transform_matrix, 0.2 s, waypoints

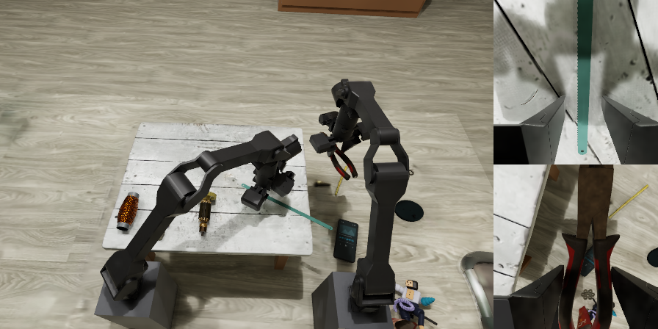R 426 -272 371, -6 -3 -100, 38 -93 0, 40. L 299 -41 307, 0 0 -100, -89 45 0, 36. Camera -174 7 1140, 57 1 -82, 5 -100 2
right matrix: 0.924 0.379 -0.056 0.426 0.378 -0.925 -0.027 -0.272 -0.062 0.003 -0.998 0.371; gripper: 0.040
left matrix: -0.448 -0.894 0.004 0.299 -0.894 0.448 0.001 -0.041 -0.002 -0.003 -1.000 0.307; gripper: 0.036

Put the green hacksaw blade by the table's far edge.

right matrix: 0.924 0.380 -0.047 0.426 0.379 -0.925 -0.036 -0.272 -0.057 0.016 -0.998 0.371; gripper: 0.000
left matrix: -0.449 -0.894 0.000 0.299 -0.894 0.449 0.004 -0.041 -0.004 0.002 -1.000 0.305; gripper: 0.000
